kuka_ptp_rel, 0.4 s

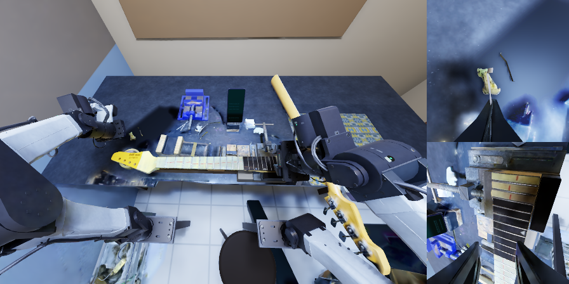R joints 19 54 52 -63 3 104, 206 -190 168, 42 8 -90, -90 -5 -42, 37. L joints 29 92 58 -25 10 11, 353 409 89, 51 8 -85, 24 -97 5, 0. Camera 35 0 570, 49 3 -87, 3 -100 -2

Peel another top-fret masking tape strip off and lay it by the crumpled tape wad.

R: PTP_REL {A1 -2.09, A2 -2.80, A3 -6.10, A4 3.33, A5 -0.10, A6 -1.26}
R: GRIP(37.6)
L: PTP_REL {A1 -0.27, A2 7.28, A3 2.26, A4 0.24, A5 -4.68, A6 -6.40}
L: GRIP(0.0)
